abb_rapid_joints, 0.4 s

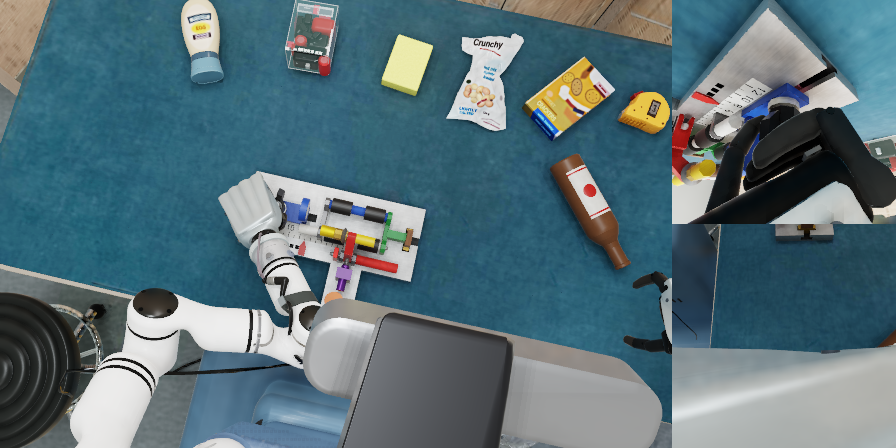R joints 31 -37 -14 -105 -77 59 25, 333 -422 191, 4 57 -82, 100 -6 0, 72, tips -32 60 139, -35 144 137, -30 80 72, -46 83 67, -64 89 60. L joints -61 -128 -45 -76 9 108 55, 413 153 48, 42 -42 -81, 71 70 1, 29, tips 34 77 134, 39 123 132, 32 81 71, 49 85 65, 65 90 57. Camera 194 1 1125, 19 4 -98, 20 -98 0
T_ROB_R: MoveAbsJ [30.9,-37.4,-14.0,-105.1,-76.6,59.4,24.6], vmax, fine, tool0;
T_ROB_R: g_MoveTo 71.7;
T_ROB_R: Set_thumb [-32.1,59.6,139.4];
T_ROB_R: Set_index [-35.5,144.2,137.3];
T_ROB_R: Set_middle [-29.5,80.0,72.2];
T_ROB_R: Set_ring [-46.4,83.4,66.5];
T_ROB_R: Set_little [-63.7,88.9,60.0];
T_ROB_L: MoveAbsJ [-60.9,-127.5,-44.6,-75.9,9.3,108.1,55.3], vmax, fine, tool0;
T_ROB_L: g_MoveTo 29.2;
T_ROB_L: Set_thumb [34.1,77.5,134.4];
T_ROB_L: Set_index [39.0,122.8,132.4];
T_ROB_L: Set_middle [32.0,80.5,71.3];
T_ROB_L: Set_ring [49.2,85.4,65.3];
T_ROB_L: Set_little [65.4,90.0,57.3];

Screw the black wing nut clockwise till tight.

T_ROB_R: g_MoveTo 75.1;
T_ROB_R: Set_thumb [-32.1,60.2,139.4];
T_ROB_R: Set_index [-35.5,143.6,137.3];
T_ROB_L: MoveAbsJ [-60.8,-127.6,-44.5,-75.7,9.3,108.0,55.1], vmax, fine, tool0;
T_ROB_L: g_MoveTo 0.0;
T_ROB_L: Set_index [39.0,122.7,132.4];
T_ROB_L: Set_ring [49.1,85.4,65.2];
